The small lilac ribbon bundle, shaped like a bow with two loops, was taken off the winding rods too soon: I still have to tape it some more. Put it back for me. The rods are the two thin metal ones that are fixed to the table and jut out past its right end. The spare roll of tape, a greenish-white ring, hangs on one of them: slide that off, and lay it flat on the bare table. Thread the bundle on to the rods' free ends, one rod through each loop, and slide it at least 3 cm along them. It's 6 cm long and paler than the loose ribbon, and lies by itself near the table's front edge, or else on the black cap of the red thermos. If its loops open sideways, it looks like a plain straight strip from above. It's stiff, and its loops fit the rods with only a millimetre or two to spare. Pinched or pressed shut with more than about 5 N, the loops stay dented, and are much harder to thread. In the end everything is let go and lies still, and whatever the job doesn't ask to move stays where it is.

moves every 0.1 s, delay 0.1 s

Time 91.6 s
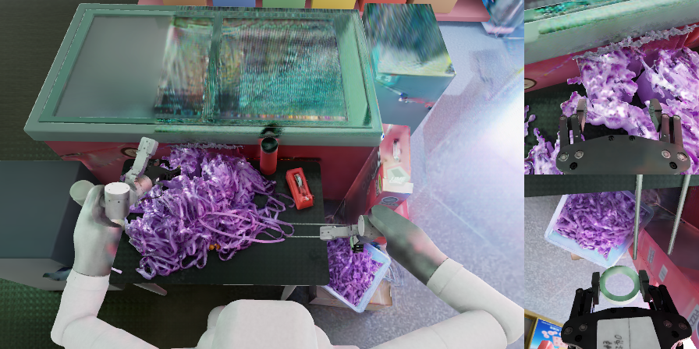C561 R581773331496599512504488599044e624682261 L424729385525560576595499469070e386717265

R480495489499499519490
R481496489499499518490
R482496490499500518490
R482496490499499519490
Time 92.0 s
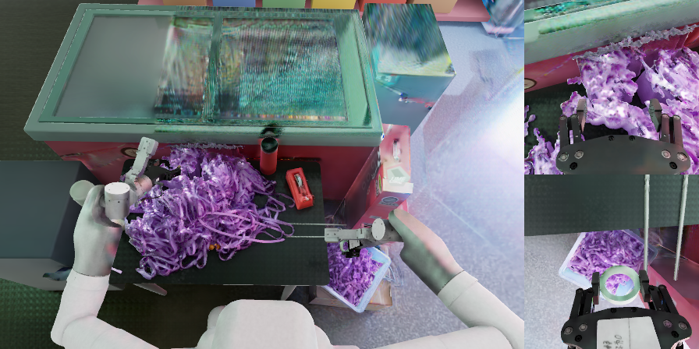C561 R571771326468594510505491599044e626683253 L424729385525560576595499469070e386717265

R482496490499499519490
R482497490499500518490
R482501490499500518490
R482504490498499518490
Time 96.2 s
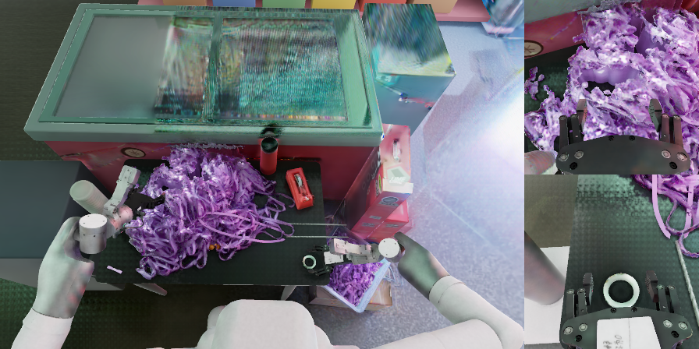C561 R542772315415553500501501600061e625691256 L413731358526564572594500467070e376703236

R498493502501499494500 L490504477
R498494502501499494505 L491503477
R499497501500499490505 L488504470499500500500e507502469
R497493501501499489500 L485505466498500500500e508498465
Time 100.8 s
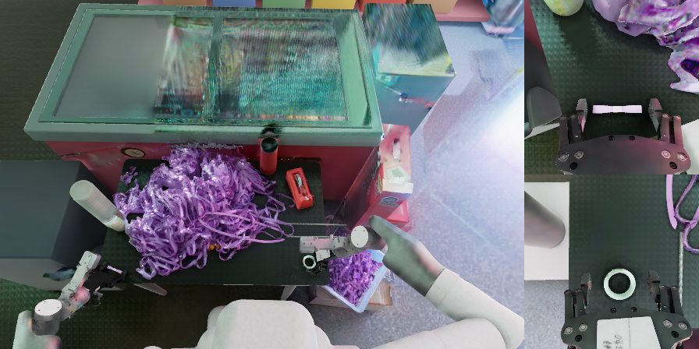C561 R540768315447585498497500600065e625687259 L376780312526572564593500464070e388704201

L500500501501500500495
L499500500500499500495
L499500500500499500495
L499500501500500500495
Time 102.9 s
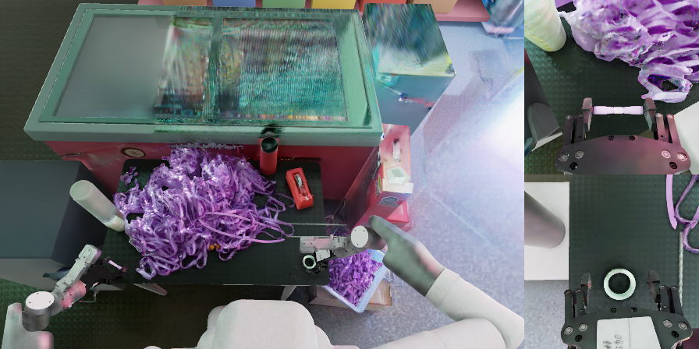C561 R540768315447585498497500600065e625687259 L382766313534572561588500452059e387700200

hold
hold
L515497501504504498500
L530493501507509495500
L529495499506508495500
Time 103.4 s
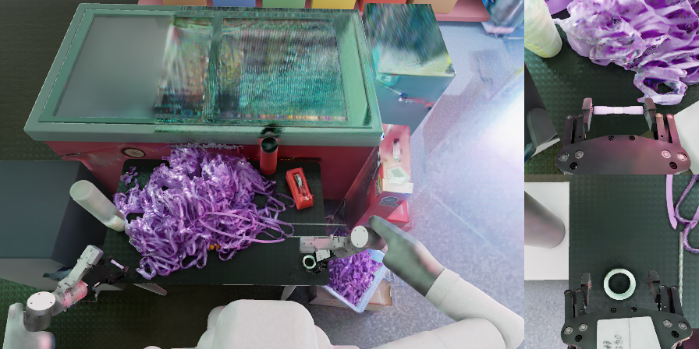C561 R540768315447585498497500600065e625687259 L388765313540568562584500446059e388701200

L529496500505507496500
L535496501505509496500
L533496501505508496500
L533498500504508496500
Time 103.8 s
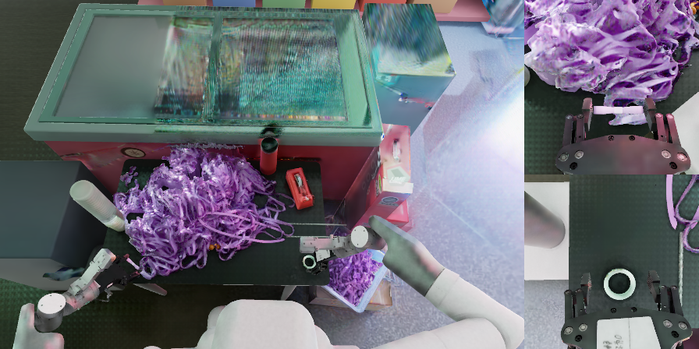C561 R540768315447585498497500600065e625687259 L401763313551561561577500436059e389702199

L536499500503508497500
L537499500502508497500
L537499501502508497500
L538500501502509498500e499507506
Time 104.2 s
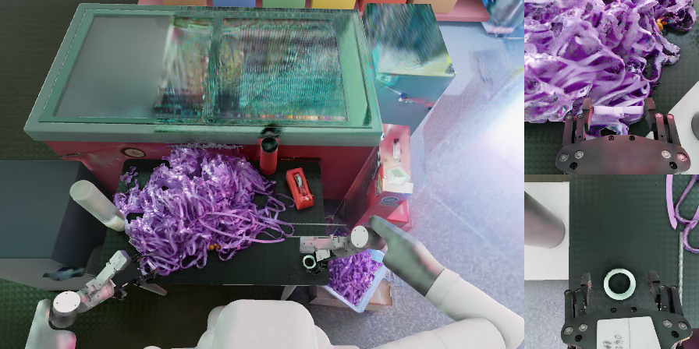C561 R540768315447585498497500600065e625687259 L414763313559557557570499429059e388703200

L539500501502509498500e498508507
L539499502502508497500
L538499501502508498500
L538499501502509498500
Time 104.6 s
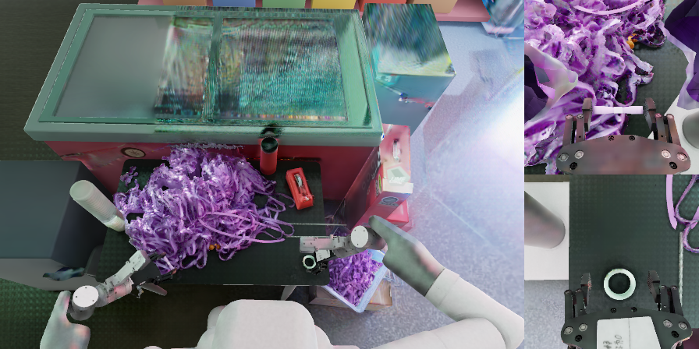C561 R540768315447585498497500600065e625687259 L431764313568554550560499420059e386705205

L538500501502509498500
L538500501502509498500
L538500500502509498500
L538501500501509499500
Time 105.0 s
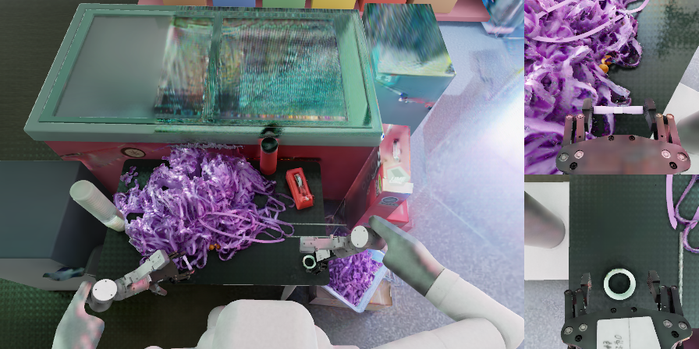C561 R540768315447585498497500600065e625687259 L444764314574551543551499414059e383705210

L538502500501509500500
L538503500501509501500
L537505500499509504500
L537506499499509506500
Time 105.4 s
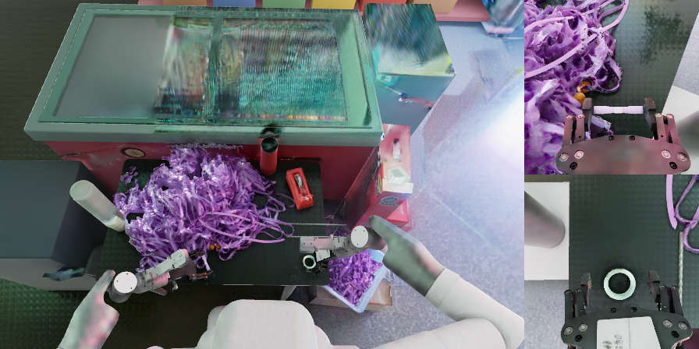C561 R540768315447585498497500600065e625687259 L461767313577555533539500408059e379707223

L537505500499510506500e496510534
L537506500499509506500e503522531
L538504502499509506500
L539503502499509505500
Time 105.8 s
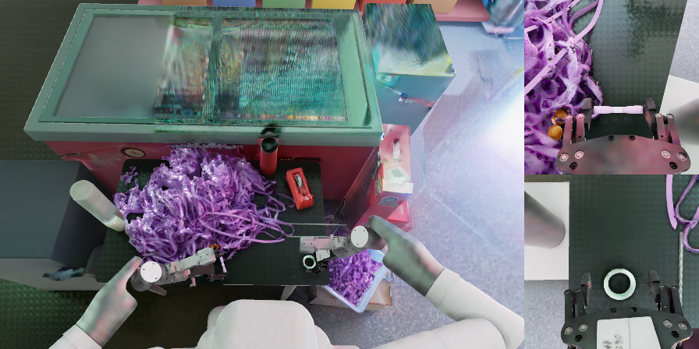C561 R540768315447585498497500600065e625687259 L473771312574563522529500404059e380712234

L539504503500509505500
L536505503499508505500
L531505502499506503500
L521502502500504502500
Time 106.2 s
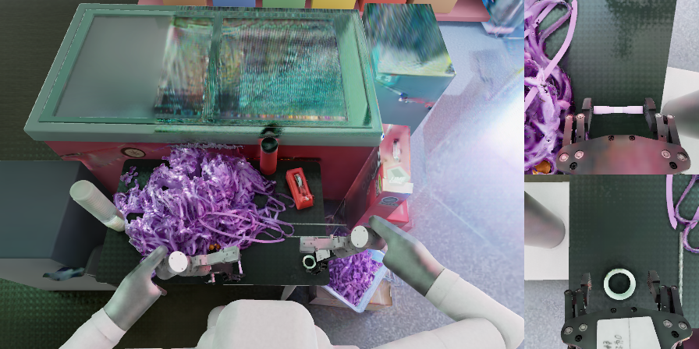C561 R540768315447585498497500600065e625687259 L486774313571569513518500402059e386724244

L516504501499503502500
L514506501
L513506500500502501500
L510505500
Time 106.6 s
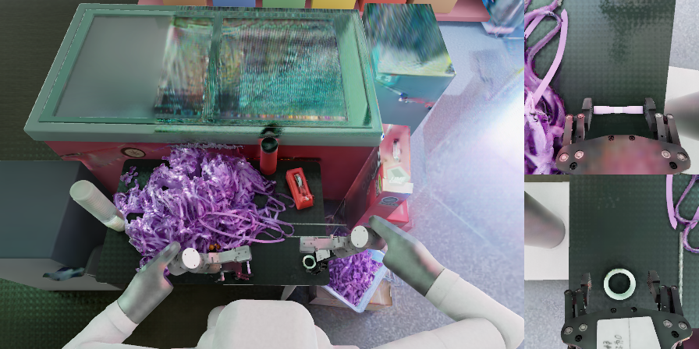C561 R540768315447585498497500600065e625687259 L492777313569571511515500401059e390729250

L509503501500502500500
L506502501
L504503501
L504505500
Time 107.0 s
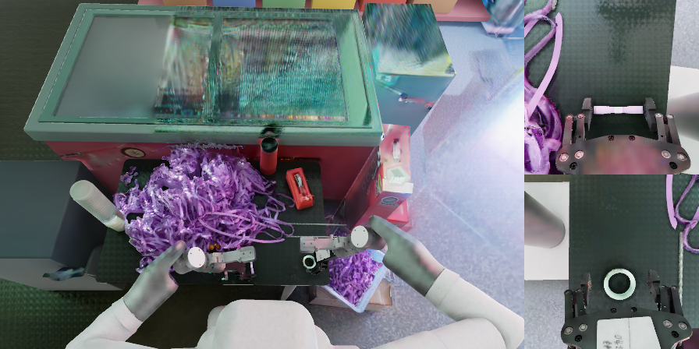C561 R540768315447585498497500600065e625687259 L493778313569572510513500401059e391730251

L504507500
L503505500
L502502500499500500514
L502501500499500500511
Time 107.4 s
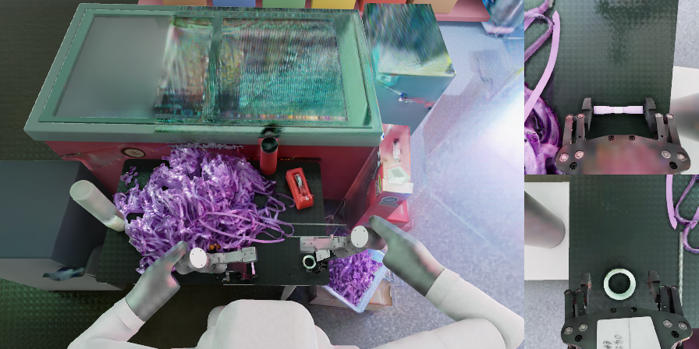C561 R540768315447585498497500600065e625687259 L494780313569572509513500401062e392731251

L502500500500500500508
hold
hold
hold
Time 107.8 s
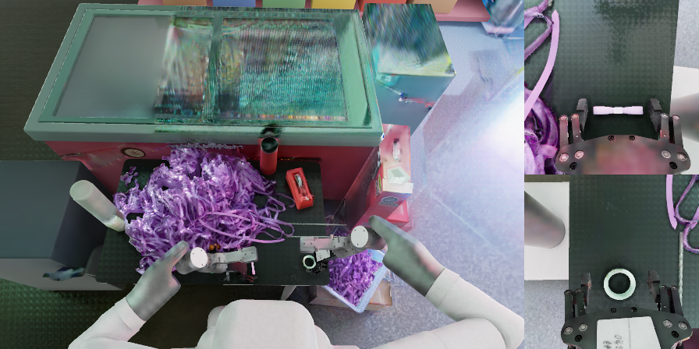C561 R540768315447585498497500600065e625687259 L495780313569572509513500401069e392730251

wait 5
L492487502
L485474503
R486502499500499499500 L477472508501497500500
R471504498 L474476510501496499500
R466503496500497500500 L476483508501497499500
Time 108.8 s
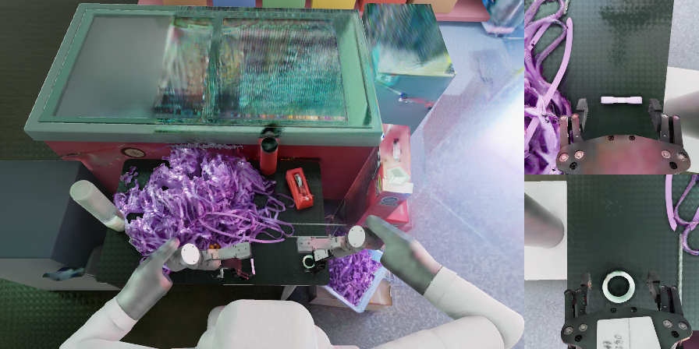C561 R534769315448585498497500600065e623688264 L487768316570570512517500401069e387725250

R468503497500497500500 L474484508501497499500
R466503498500497500500 L471484508500496499500
R466503497499497500500 L470485510500495500500
R466504497499497500500 L470484510500496499500
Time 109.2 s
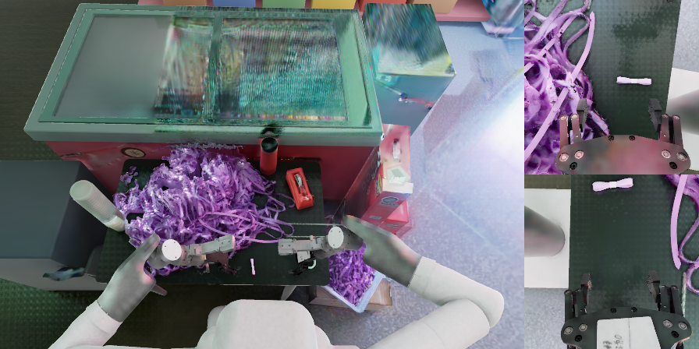C561 R522770314449586496493500600065e619691272 L477762319571569515522500402069e382718246

R466504498e483516523 L469483510501496498500
R468504498500498500500e483517521 L468485511501495499500
R467504498500497500500 L468486511500495500500e487471491
R467504499 L469485511500495500500e488470492
